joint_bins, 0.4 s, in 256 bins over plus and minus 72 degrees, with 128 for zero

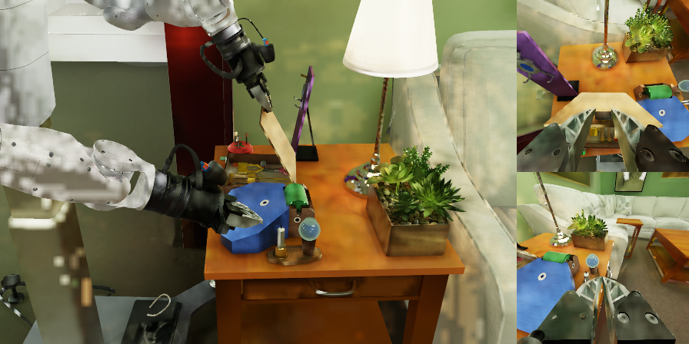R joints -67 -27 20 -101 61 -7 -24, 497 -193 136, 84 26 -47, 29 -96 -1, 7. L joints 56 -46 -49 -105 -112 50 70, 517 201 222, 49 -1 -87, -2 -100 0, 26. Camera 527 -976 681, -2 87 -49, 100 3 0

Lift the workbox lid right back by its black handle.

128 128 128 128 128 128 128 16 100 114 142 165 132 137 114 45
